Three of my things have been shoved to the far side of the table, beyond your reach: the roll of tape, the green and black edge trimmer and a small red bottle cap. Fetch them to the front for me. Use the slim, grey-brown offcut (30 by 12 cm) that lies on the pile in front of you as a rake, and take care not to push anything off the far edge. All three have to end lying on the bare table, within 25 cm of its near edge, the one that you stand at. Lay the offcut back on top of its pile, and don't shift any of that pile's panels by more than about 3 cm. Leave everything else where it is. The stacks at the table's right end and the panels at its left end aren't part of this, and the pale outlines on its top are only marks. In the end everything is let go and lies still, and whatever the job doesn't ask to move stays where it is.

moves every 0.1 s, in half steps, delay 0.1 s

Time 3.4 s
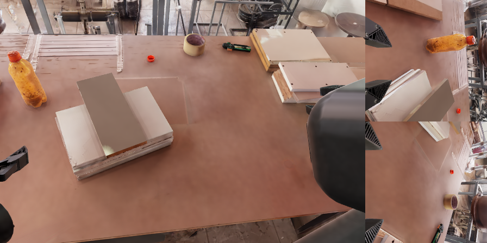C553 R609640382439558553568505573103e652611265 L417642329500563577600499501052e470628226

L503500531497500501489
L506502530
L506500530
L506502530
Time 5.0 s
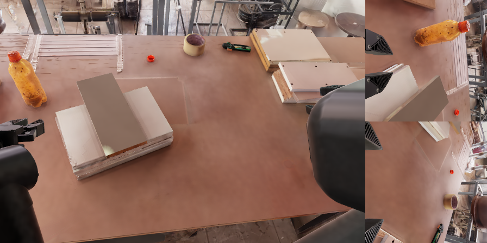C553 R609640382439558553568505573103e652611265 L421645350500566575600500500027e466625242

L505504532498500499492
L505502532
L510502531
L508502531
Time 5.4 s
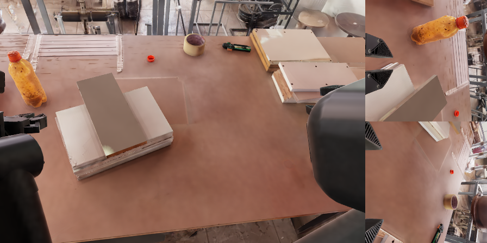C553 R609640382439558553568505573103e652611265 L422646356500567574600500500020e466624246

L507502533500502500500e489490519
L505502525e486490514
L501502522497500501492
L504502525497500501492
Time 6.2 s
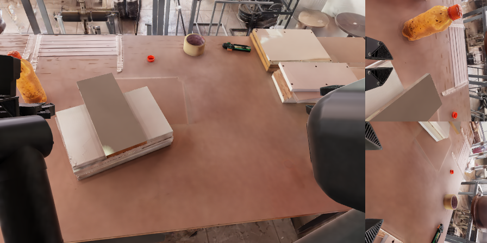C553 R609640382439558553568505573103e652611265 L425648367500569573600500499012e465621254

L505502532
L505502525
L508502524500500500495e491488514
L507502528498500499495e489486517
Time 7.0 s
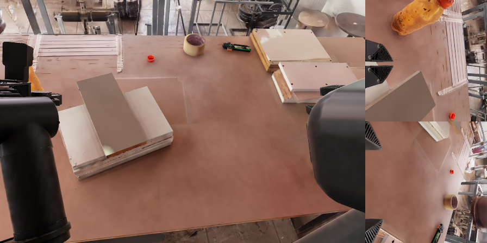C553 R609640382439558553568505573103e652611265 L427650377501570572600500499006e464617262

L506502524e491486514
L505502521e487486512
L498500516497500501500
L501500515497500501494
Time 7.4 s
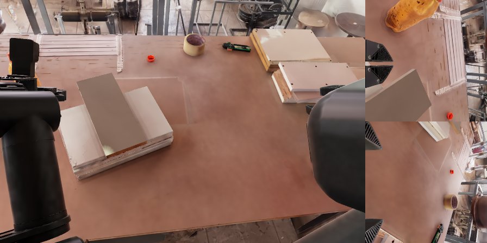C553 R609640382439558553568505573103e652611265 L428651381501570571600500499006e463615265

L503498516499500502494
L505500517
L505502515
L504500512e488490504
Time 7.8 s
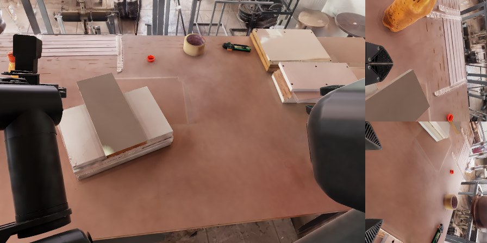C553 R609640382439558553568505573103e652611265 L428651384500570571600500499000e463613267

L504500512e486488503
L495500509
L498500510
L501500509
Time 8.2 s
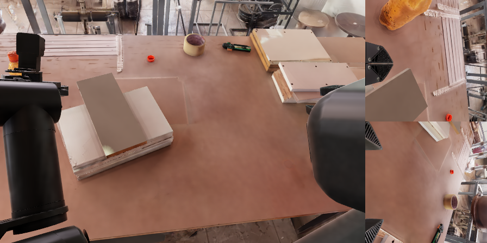C553 R609640382439558553568505573103e652611265 L428652386500570571600500499000e462612268

L505500510
L504500512498502499500
L504500512e488488508
L503498514
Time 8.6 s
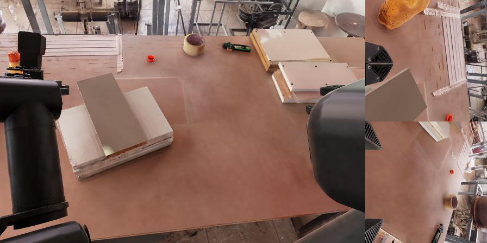C553 R609640382439558553568505573103e652611265 L430652388502571571600499498000e462611269

L497500509
L500500506
L502498505
L501498503
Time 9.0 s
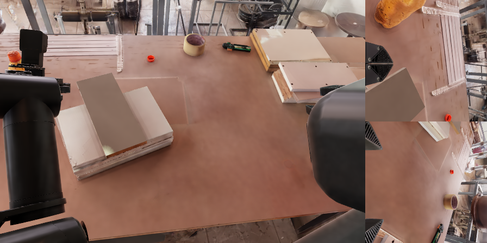C553 R609640382439558553568505573103e652611265 L429652389501571570600500498000e461609270

L501500503
hold
L500508511500502500500
L499516519500506500500
L501520520500508500500
L500516517
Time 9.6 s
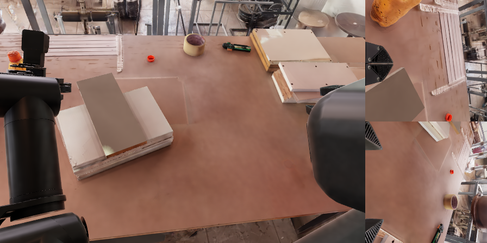C553 R609640382439558553568505573103e652611265 L429655392503571571600500495000e461608272

L500518517500506500500
L503518520500508500500
L501520520498506499500
L501516520501506498500e489474517
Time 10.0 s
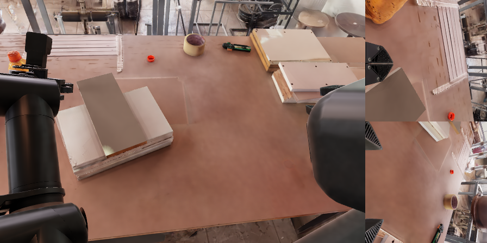C553 R609640382439558553568505573103e652611265 L429659396506571570600501491000e460605275

L513510516501508498500e488482508
L513508505499508502500
L521504506499508502500
L526504503500508500500
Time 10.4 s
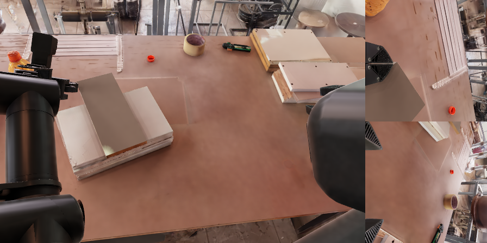C553 R609640382439558553568505573103e652611265 L433661398511571570599500485000e459602277

L530502505500508500500
L533502504500508500500
L527502502500508500500
L525502501498508499500
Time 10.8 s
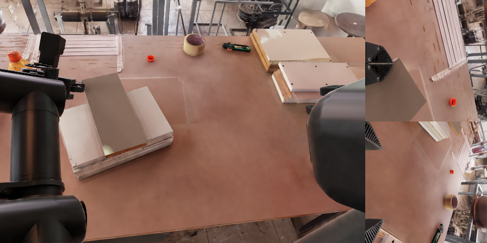C553 R609640382439558553568505573103e652611265 L438661399514571569598500480000e460603277

L529502502498508499500
L531500503500508500500
L525500501e491500495
R492502497499502504500 L525504501500506500500e491498495
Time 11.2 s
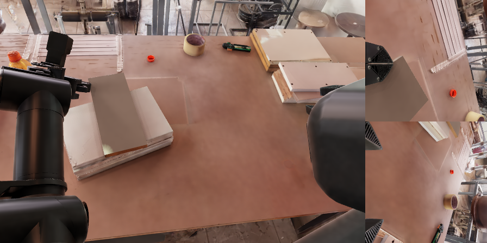C553 R609640382439558553568505573103e652611265 L444660400518570569597499475000e460603277

R485504494495502507500 L522504499499508502500
R479504492494502511500 L527498502500508500500
R484500496497502508500 L523498502
R481502495495504509493 L521500501500504500500
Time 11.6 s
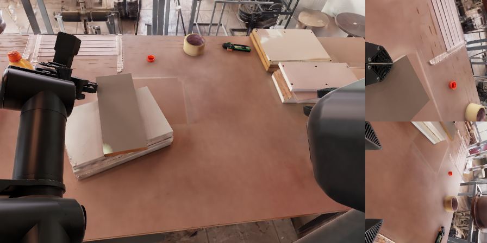C553 R606641381436557552569511572103e650613265 L447661400520571568596500471000e460603277

R473504492493504512493 L523502500500506500500
R471504491493504514494 L525504501500506500500
R471504491493504514500 L525504501500506500500
R472502494493504512500 L525502501501506498500
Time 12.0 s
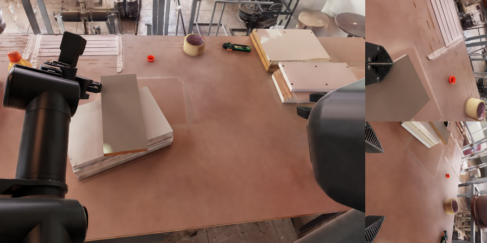C553 R601642379433554551570521569096e647615264 L451661400522571567595501468000e460603277

R473504492493504512495 L517498500e492494499
R471502491493504512500 L511494498e488492498
R471504491493504512500 L499490497
R470504493493504512500 L498488499499502502500
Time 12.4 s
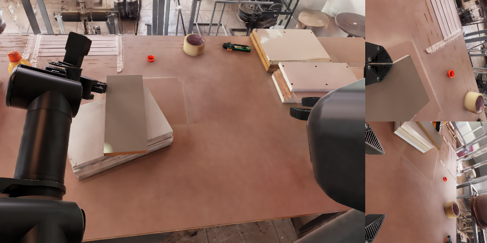C553 R596643377430551550569531565091e643618264 L454660400524570567594500466000e459603276

R471504491493504514500 L501488498
R471502491493504514500 L497480497
R471504491493504512500e487506495 L491476495500498500500
R471504491493504512500e489504494 L489472496
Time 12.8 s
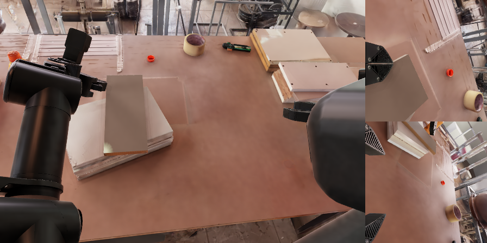C553 R590644375427546550568541561091e638621263 L454657399524571566594500466000e458602276

R474508490491504514500 L489470496500496500500
R474508490491504514500 L491472497
R473504492493504512491 L490474492502498501500
R473504492493504512491e488504491 L487476484502496501500
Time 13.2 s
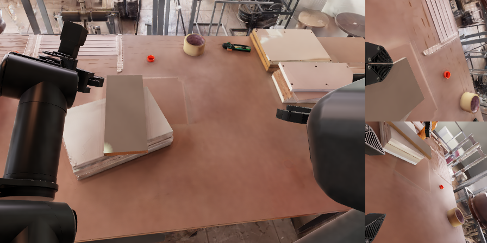C553 R585645373424543550565551556090e635623262 L453651398523571567595500467000e456602274

R471504491493504514493e493502491 L486480480
R474510488491504514500 L488482481500496500500
R474510488491506512500 L487482482
R474508490491506512495 L489486479503496499500
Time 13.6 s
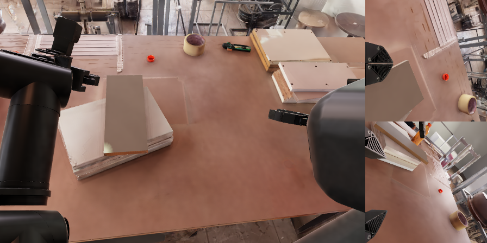C553 R579647371422538550562560551083e632623260 L451647395521571567595500470000e454603271

R471504491493504514495e502498490 L489492472
R471504491493504514500e510494491 L490498469500496500500
R477514487490504511500 L490496471500494500500
R474510488491504512500 L491494473
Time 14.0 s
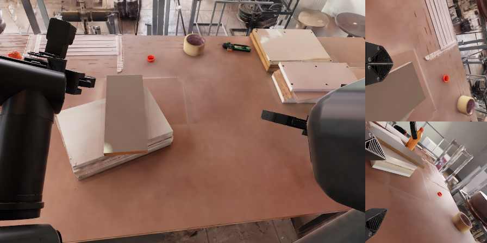C553 R574647370420533551557568545078e631624257 L449645390519570569596500473000e452605266

R474506490491504512495e502496490 L490498471500496500500
R471506491491504514495e512492490 L488500470502496501500
R475514487491502512500 L490500469503496499500
R473512486491504514500 L491502467
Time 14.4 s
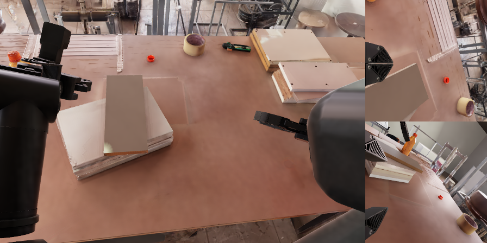C553 R568648368419529551552576540074e629624255 L447644384517569570597501475000e451608261

R474508488491504514500 L490502471500496500500
R474508490491504512494e514490490 L490500471
R473506492493504512494e523488489 L492500469500496500500
R472516483490502511500 L490500469500494500500
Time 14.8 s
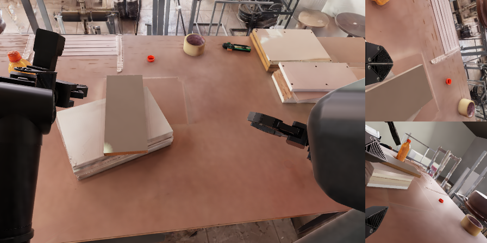C553 R563649367418523553545582534069e628623253 L445643379516569571598501478000e451610256

R471512485489504513500 L490502469
R473506488493504514500e508492490 L491500471503496499500
R474506490493504512495e520490492 L490500471
R474518484490502509500 L493502467500496500500
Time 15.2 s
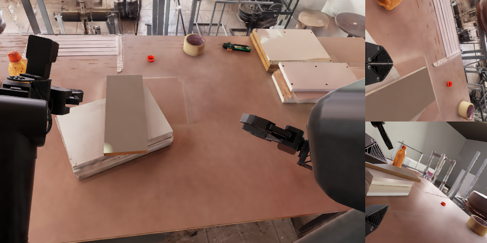C553 R558650365418519554538588528067e628623251 L444643373514568572598501481000e451613251

R471512485491504512500 L490502469
R472508490491504514500e507494494 L492500469500496500500
R472506490491504514500e520492499 L490500469
R473514486492502510500 L492500469503496499500
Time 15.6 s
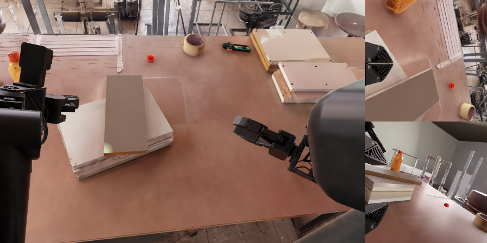C553 R552651363418514556531593521063e629622250 L442642368512568573599501483000e451614246

R472512483492502510500 L490500469
R473508488491504512500e507496498 L490502469500496500500
R472506490491504512500e515494501 L490500469500494500500
R470514483492502510500 L491500471
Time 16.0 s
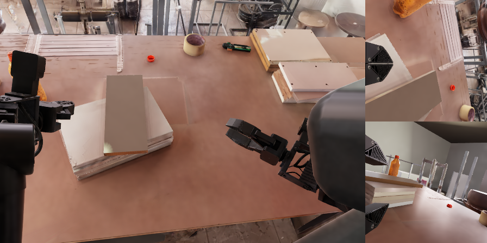C553 R547652361419511557524596516063e629621249 L440642362509567574599501487000e451616240

R471510485492502510492 L494500470500496500500
R473508488492502510492e509498505 L492500469
R473506492494504511494e517496511 L492500469500496500500
R470512484495502509500 L490500469
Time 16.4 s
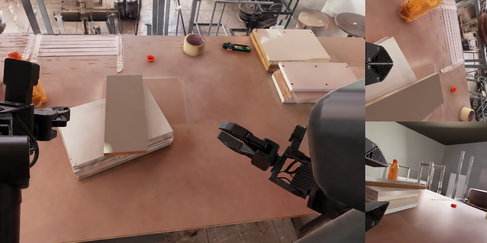C553 R542654359420507559517598511056e629621249 L439641356508566574599501489000e452618236

R470510483492500510500 L492500469503496499500
R472508490495502509500e505502508 L492500469
R471506491495502509500e512500515 L494502470500496500500
R468508484495500509500 L494500470
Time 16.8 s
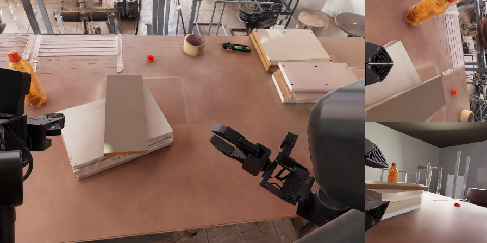C553 R536655357420504560510599506056e629622250 L437641351506565575600501492000e454619230

R471506487495502507500 L492498469500496500500
R471506491495502507500e504502512 L490500469
R471506491495502507495e513502522 L491500471503496499500
R469508486498500506495 L492500469
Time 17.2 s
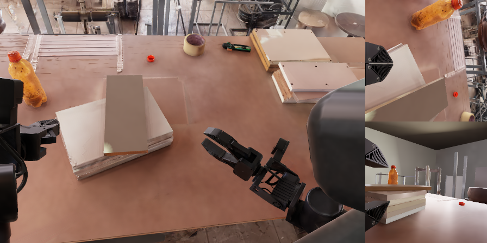C553 R531657355421503562505600503055e629622251 L435640345504565576600501494000e455619225

R469506486498500506500 L495500468500496500500e501498468
R472504490496502505500e499506515 L494500470500496500500
R473504492496502505500e506504519 L490500471500496500500
R469508486 L491500471500496500500
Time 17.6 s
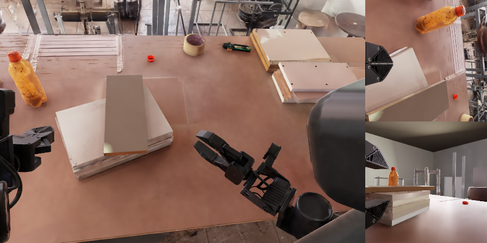C553 R526658353422501563502600501051e628623253 L434639340502564577600501497000e456620220

R468506488 L494498470500496500500
R470504489 L495500468501496498500
R472504490499500504500e501506522 L494500470
R473506492e505506527 L495500473500496500500
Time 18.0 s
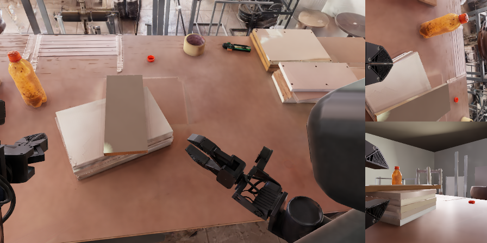C553 R520659351422500563500600500051e626625255 L432639334500564577600500500000e458620215

R471506487 L495498473
R472504490 L495500473503496499500e507496469
R476504491 L495500475
R479502494e501506522 L493502474
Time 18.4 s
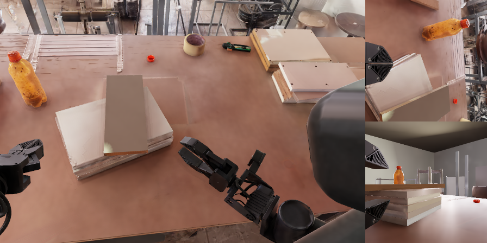C553 R515660349422500562500600500051e626626258 L431638329498563578600500502000e460620210

R481502495e505504525 L495500479500498500500
R480504490 L496500482
R482504491 L497500484500498500500
R489502496 L498498489
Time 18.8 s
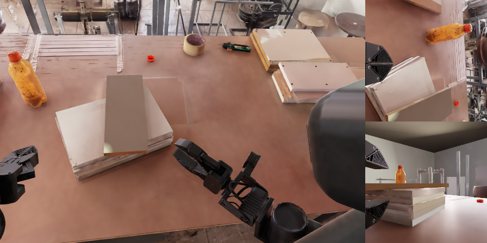C553 R512661348422500562500600500051e625626261 L430638326497563578600500504000e461619207

R490500498e505502521 L499500491
R490502498e506502524 L500500489500498500500
R486502493 L500500489
R487502495 L498500489
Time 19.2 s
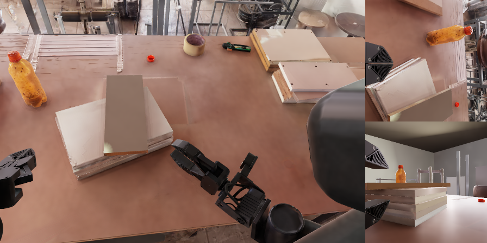C553 R510661347422500562500600500051e625627263 L429638324496562578600500505000e462619205

R491502497 L498500489
R491500497e501502515 L499498491500498500500
R491502497e503502520 L499498491
R487502495 L499498491e501492481
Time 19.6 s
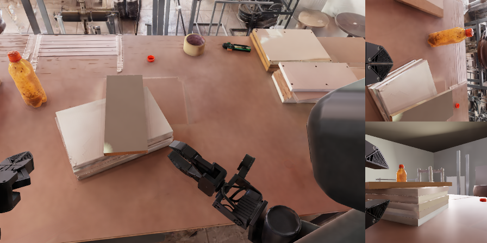C553 R508662347422500563500600500051e625627264 L429638322495562578600501506000e462619203

R489502496 L500500489503498499500e499490480
R491500497 L494502487
R490500498 L497504486
R490502498e498502516 L498500489
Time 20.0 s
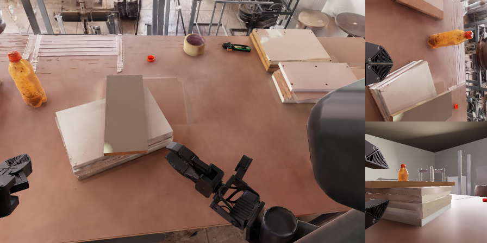C553 R506662346422500562500600500051e624628266 L428638320495562579600500507000e463618201

R491502497e501502520 L499498491
R493500495 L500500496
hold
hold
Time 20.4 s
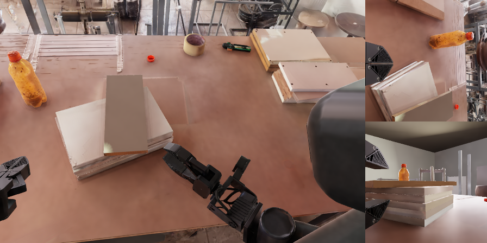C553 R505662345422500562500600500051e623628267 L428637319495562579600500507000e463617199

hold
R477500500500504500500
R455500500500508500500
R439496497499508502500
R445498499500506500500
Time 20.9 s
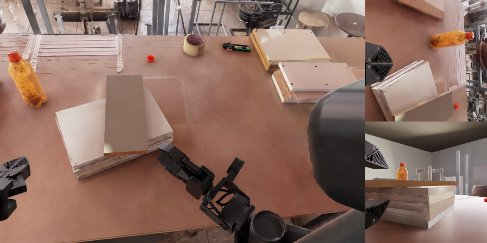C553 R498662346425500566500600500051e617630267 L428637319495562579600500507000e463617199

R458498499500504500500e463508518
R467498503500504500493e473506526
R469498503500502500493
R473498503499502502495
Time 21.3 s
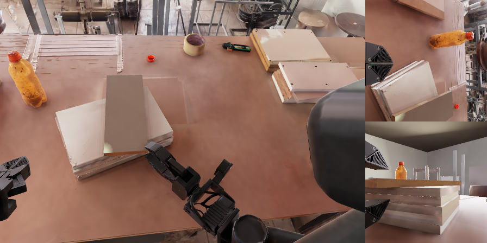C553 R491662346427500568500600500046e609631269 L428637319495562579600500507000e463617199

R480498503
R484498503e490502528
R490498503e496502533
R490496505
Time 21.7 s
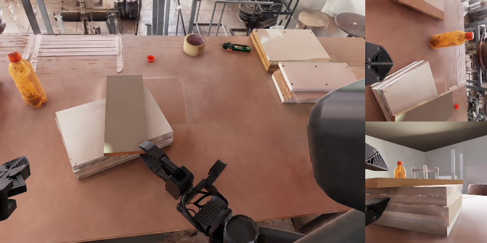C553 R488662347427500569500600499045e606632272 L428637319495562579600500507000e463617199

R493498508
R494498511
R494498511e496500528
R495498507500502500460e497500525
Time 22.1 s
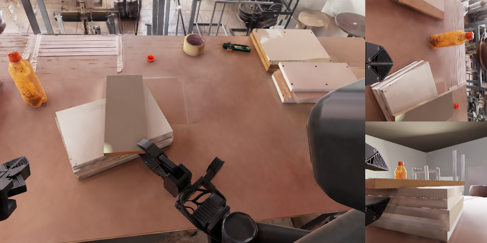C553 R488663349428501569500600499045e606632275 L428637319495562579600500507000e463617199

R496496500503500499460
R496500499500500500467
R498500499500500500486
R498500499500500500485
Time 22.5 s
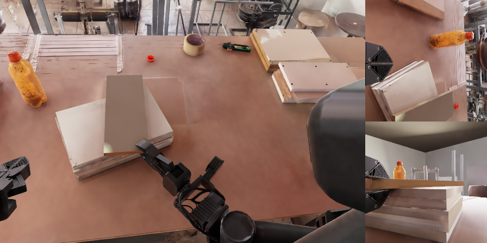C553 R487662349428500569500600500016e606632277 L428637319495562579600500507000e463617199

R498500499500500500485
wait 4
R500476500
R500450500
R511436506499500502490
R520430516
R539448532497502503490
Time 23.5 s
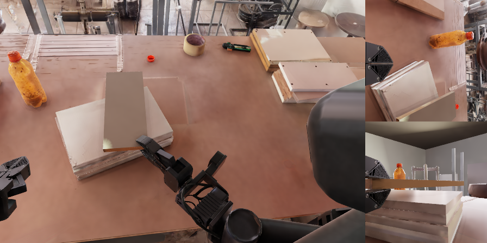C553 R489654350427503569502600497016e611631279 L428637319495562579600500507000e463617199

R554462545495504502490e551490530
R558468549496504500490e553488530
R555464548497502501490
R555464548497504503490
